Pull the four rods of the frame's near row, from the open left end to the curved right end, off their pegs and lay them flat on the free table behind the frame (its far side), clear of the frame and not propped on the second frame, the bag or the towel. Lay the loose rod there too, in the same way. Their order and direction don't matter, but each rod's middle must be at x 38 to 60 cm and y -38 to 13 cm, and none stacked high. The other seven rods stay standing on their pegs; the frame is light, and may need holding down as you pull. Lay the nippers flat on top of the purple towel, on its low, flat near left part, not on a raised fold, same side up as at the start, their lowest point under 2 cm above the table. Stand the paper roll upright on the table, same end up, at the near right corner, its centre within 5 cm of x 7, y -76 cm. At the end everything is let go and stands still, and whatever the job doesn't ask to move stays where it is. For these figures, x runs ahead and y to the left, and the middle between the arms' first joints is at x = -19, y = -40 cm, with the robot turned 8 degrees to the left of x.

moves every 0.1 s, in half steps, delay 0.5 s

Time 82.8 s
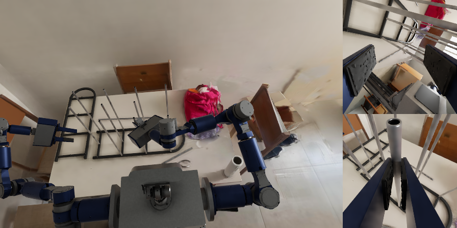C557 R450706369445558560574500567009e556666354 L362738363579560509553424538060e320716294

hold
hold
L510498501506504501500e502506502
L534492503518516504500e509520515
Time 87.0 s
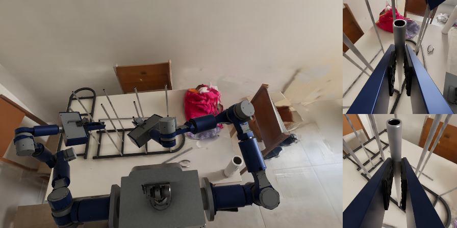C557 R450703368445558560574500567009e556665353 L414704365571557540549500413009e352730332

hold
hold
hold
hold
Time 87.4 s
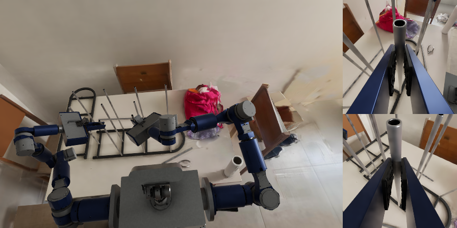C557 R449698368444558560574502567009e556663352 L414704365571557540549500413009e352730332

R493492507500500502493e498502502
R475468530499498508493e499512506
R458436563500496518493e503524514
R455414598502498524493e504536520
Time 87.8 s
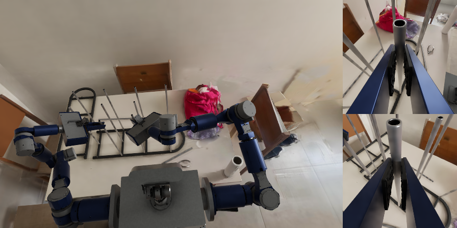C557 R450698368445558560574501567009e556663352 L414704365571557540549500413009e352730332

R468404636504500528493e506544523
R489408670506506529493e508548525
R517426696508512523493e506550523
R542456702509516517493e506552521
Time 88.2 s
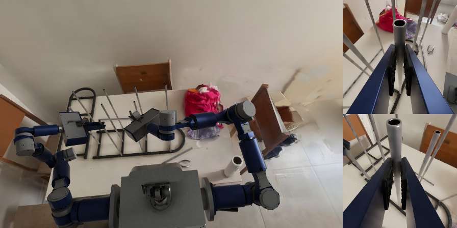C557 R445691375440554559573505569009e556666353 L414704365571557540549500413009e352730332

R563488694509518513493e508550519
R570510667507518507493e509544515
R563522628504514502493e505532510
R540518574502508500493e503520506
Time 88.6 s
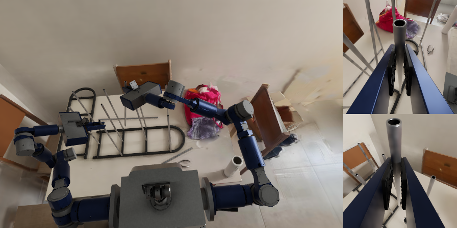C557 R442672409433539564573515567009e558675358 L414704365571557540549500413009e353730332

R514508527e502508502
R502500504
hold
hold
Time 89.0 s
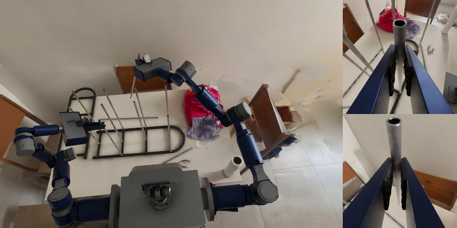C557 R455672445440531573580516559009e559683361 L414704365571557540549500413009e353730332

hold
hold
R503508506495502506493e500506502
R510532523482506517493e498522504
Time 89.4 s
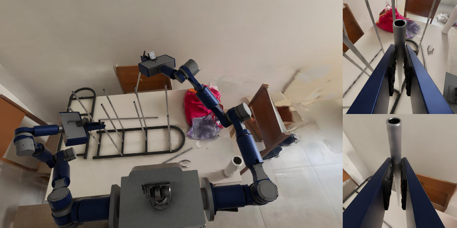C557 R458674449441531574581516557009e559685362 L414704365571557540549500413009e353730332

R518564544467514529493e493540505
R529602561450522540493e489558507
R536638567439528549493e490572505
R544678568429534556493e492584503
R551714559421540557493e490592499
R553740541417546557493e489596491
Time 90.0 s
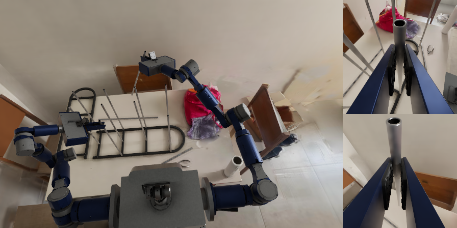C557 R458677451440532574580528553009e558688362 L414704365571557540549500413009e353730332

R551758517417548555493e491596485
R549762490417550549493e494592481
R543752468422548543493e492582477
R535728449431544536493e494574475
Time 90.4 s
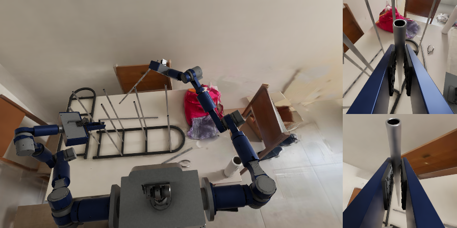C557 R469715467443546568564577501009e556706362 L414704365571557540549500413009e353730332

R527692442441538529493e496560478
R519642447456528520493e498544482
R509582465475516510493e499526490
R503528486492506503493e500508496
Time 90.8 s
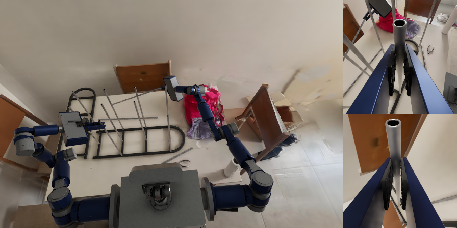C557 R478762467445561557527577442009e555722360 L414704365571557540549500413009e353730332

R500504498
hold
hold
hold
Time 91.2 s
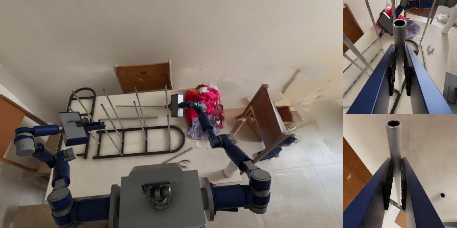C557 R484801455446572544495549413009e554734356 L414704365571557540549500413009e353730332

hold
hold
R500502500
R500502500500500500514
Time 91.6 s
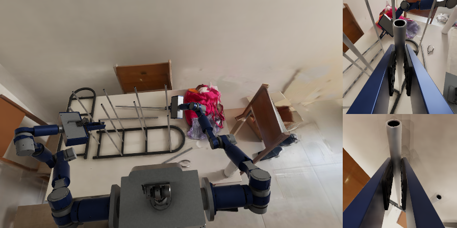C557 R483800455445571544494549413009e554735355 L414704365571557540549500413009e353730332

R500500500500500500513
R500500500500500500506
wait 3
R500492500500500500520
R500484500500500500520
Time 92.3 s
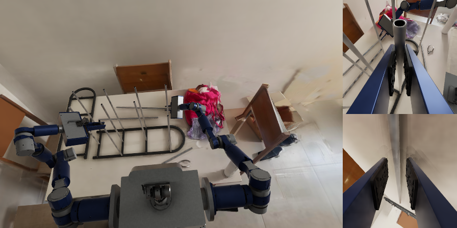C557 R483801455445571544494549413021e554735355 L414704365571557540549500413009e353730332

R500480500500500500525
R500480500500500500519
R500490500500500500506
hold
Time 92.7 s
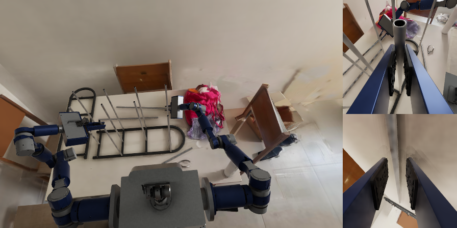C557 R483800455445571544494549413028e554735355 L414704365571557540549500413009e353730332

hold
hold
R499480506504498498500e502494504
R496428522514490497500e503484508
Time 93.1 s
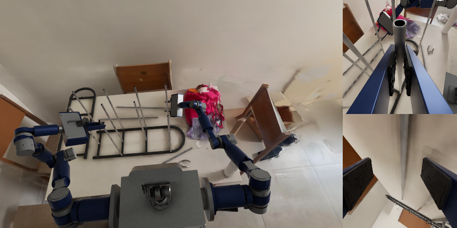C557 R482795455445571545494550413060e555735355 L414704365571557540549500413009e353730332

R493360538529480494500e507472515
R486298541543472492500e510460519
R482260524551466488500e514454521
R480242498558464483500e516450522
R481242468560462479500e516446520
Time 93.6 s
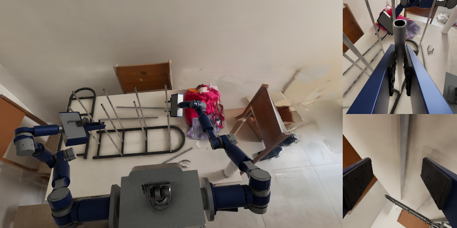C557 R482793455445571544496551414060e555735356 L414704365571557540549500413009e353730332

R483262442560462477500e517446518
R486296427556466475500e517450516
R489340421548472476500e513454511
R492384433536480481500e511464507
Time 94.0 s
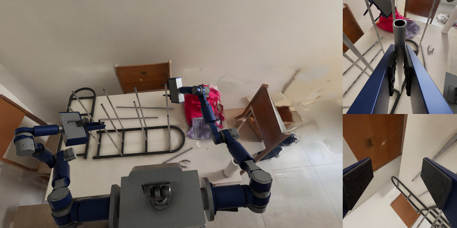C557 R479742462438557554521579442060e557725360 L414704365571557540549500413009e353730332

R496436457521490488500e506478505
R499476484508496495500e504494502
R500496498
hold
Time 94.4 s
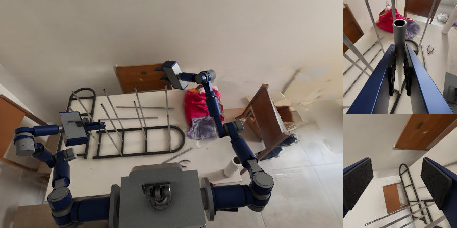C557 R475698447432545559546588486060e560715363 L414704365571557540549500413009e353730332

hold
hold
R501494492502498500500e504502500
R500478474510494495500e512498503
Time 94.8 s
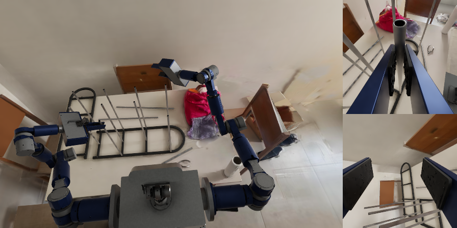C557 R475689442432542559551586497060e561711364 L414704365571557540549500413009e353730332

R498460450521488490500e522488506
R497450423528482482500e530482507
R499452398534478477500e538476507
R499468375539474469500e546474506
R504494362539470463500e550470506
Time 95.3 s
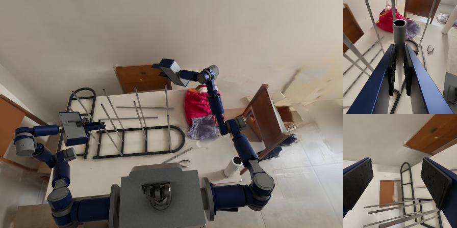C557 R475688440431542559552585501060e563710364 L414704365571557540549500413009e353730332

R513520357540470457500e552468503
R524548362540470453500e554468501
R535570371536472453500e552470499
R546584388532474453500e549472496
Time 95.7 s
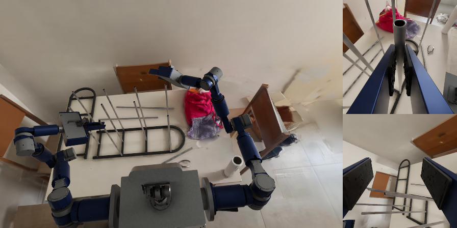C557 R474679419428540557563572530060e570706365 L414704365571557540549500413009e353730332

R552586406528478454500e545474496
R554576428523484462500e537478495
R546560452517488471500e529484494
R528536474510492483500e518492498
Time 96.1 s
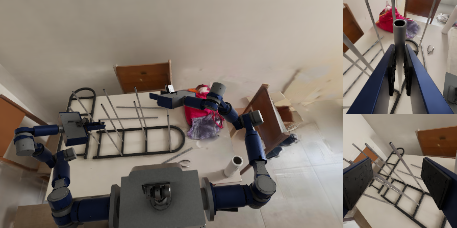C557 R477686392429546554570541558060e579701366 L414704365571557540549500413009e353730332

R511512491505498494500e508498499
hold
hold
hold
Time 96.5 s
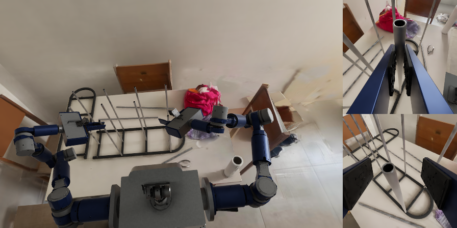C557 R489704372437557553567504574060e588695365 L414704365572557540549500413009e353730332

hold
R498500500500500500479
R496500498500500500479
R498500498500500500460
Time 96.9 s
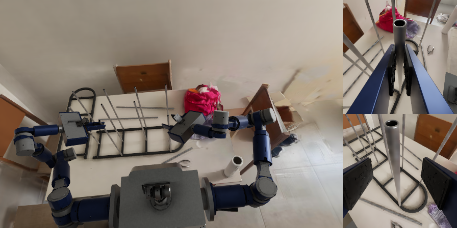C557 R490705371438558553566501575060e589695365 L414704365572557540549500413009e353730332

R500500500500500500460
R500500500500500500480
R498500500498500500492
R498500500498500500493
R500500500500500500493
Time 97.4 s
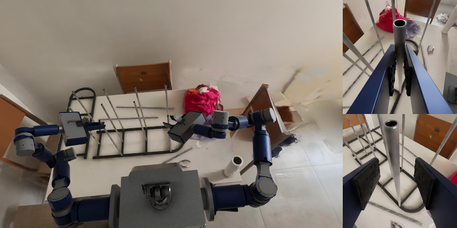C557 R490705371439558554566501575020e589694365 L414704365572557540549500413009e353730332

R500488500
R500476500
R500484500
R500482500
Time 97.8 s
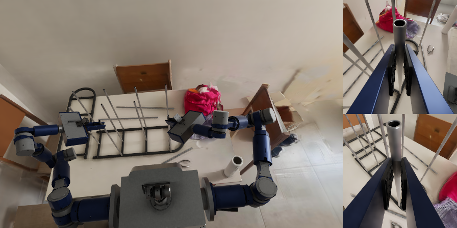C557 R490705371439558554566500575009e589694365 L414704365572557540549500413009e353730332

R500476500
R498470500
R498482500
R500494500
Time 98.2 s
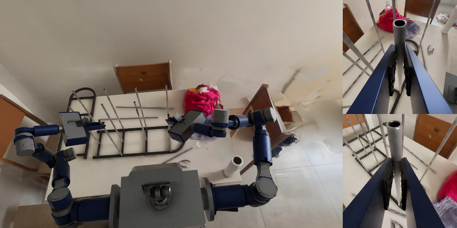C557 R491703371439559554566501575009e588692365 L414704365572557540549501413009e353730332

hold
hold
hold
hold
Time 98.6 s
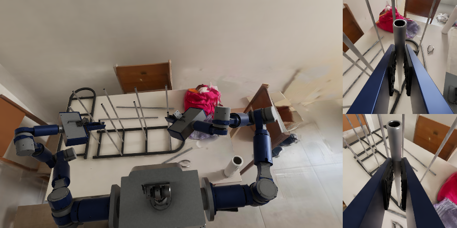C557 R490698371439558554566501575009e588689364 L414704365572557540549500413009e353730332

hold
hold
hold
hold
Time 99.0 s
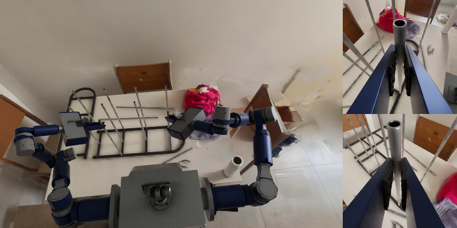C557 R490698371439558554566501575009e588689364 L414704365572557540549500413009e353730332

R495496506500500502493e498502500
R486482523497504506493e492504501
R474466548495510512493e482502502
R464454571493514515493e476504502
R462450593492518517493e468504503
R464454611490520517493e464506503
R471464626491524515493e460506502
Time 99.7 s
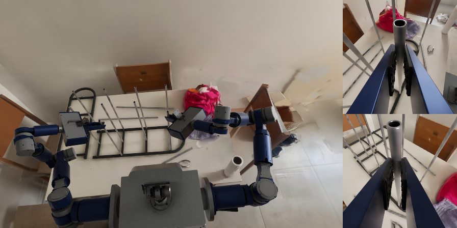C557 R490697372439558554567501574009e587689364 L414704365572557540549500413009e353730332

R480478635491526511493e458506500
R492496636489526507493e458506500
R501512629490526505493e458506498
R508528617492526501493e462506497
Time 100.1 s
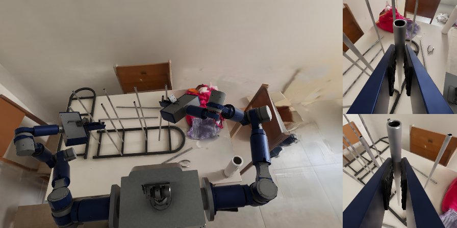C557 R482686393439553559575515565009e580690365 L414704365572557540549500413009e353730332

R511536601492522497493e466504497
R513540579492518495493e470504497
R511534555494514495493e478504498
R507522531498506498493e488502499
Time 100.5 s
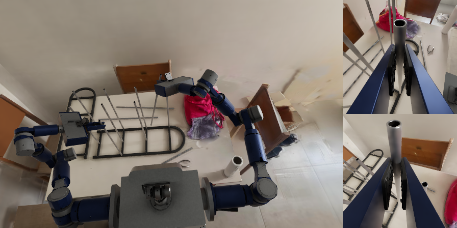C557 R480684421448554566585523547009e572691365 L414704365572557540549500413009e353730332

R503508510e498502500
hold
hold
hold
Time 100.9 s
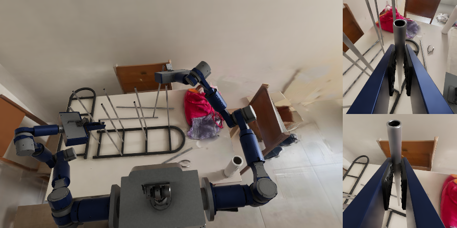C557 R482691438458558570591523535009e567692364 L414704365572557540549500413009e353730332

hold
hold
hold
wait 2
R497506506495504506493e494502499
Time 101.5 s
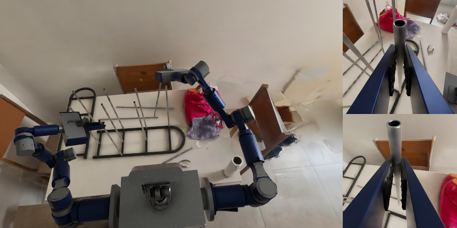C557 R482693440460559570591523533009e565692364 L414704365572557540549500413009e353730332

R498530526482512521493e490518501
R498564548467522537493e486540501
R500606564453534552493e480562500
R504648571440544561493e478578498
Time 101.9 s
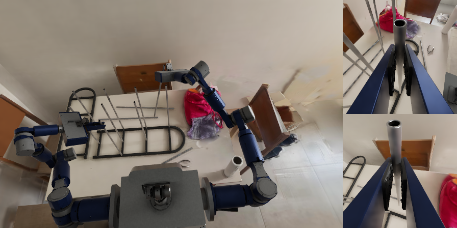C557 R482693440460559570591523533009e565693364 L414704365572557540549500413009e353730332

R510690565430554564493e477586492
R512724547424560564493e477590486
R510750521422560559493e478592480
R507760491421560551493e478586476
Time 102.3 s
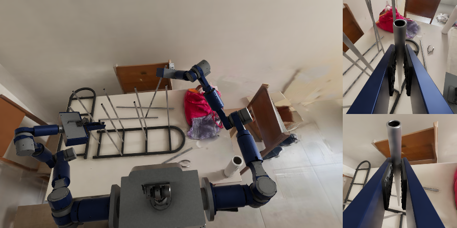C557 R483702448456562565587546516009e563698364 L414704365572557540549500413009e353730332

R503746462426556542493e480574474
R499710444437548533493e486566475
R497660444452536522493e492550479
R495594461473520514493e495530488
